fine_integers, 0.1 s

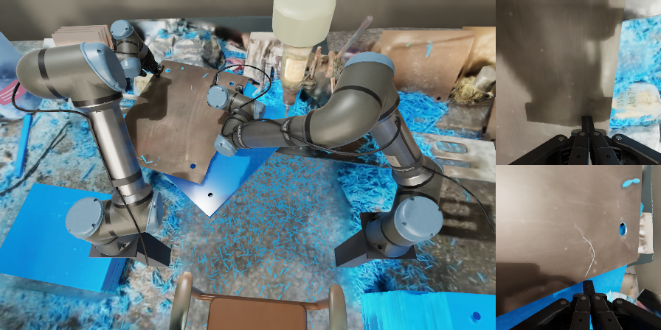R 570 44 38, 60 -19 -77, 74 -23 63, 1. L 736 439 28, 23 -7 -97, 30 95 0, 1. Camera -228 -15 1005, 45 2 -89, 1 -100 -2
56989,4425,3753,20475,14971,5315,54,73551,43914,2848,4472,28658,-529,61

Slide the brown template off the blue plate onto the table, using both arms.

57773,4908,3775,20390,15131,5388,0,73457,44524,2744,4155,28728,-495,0
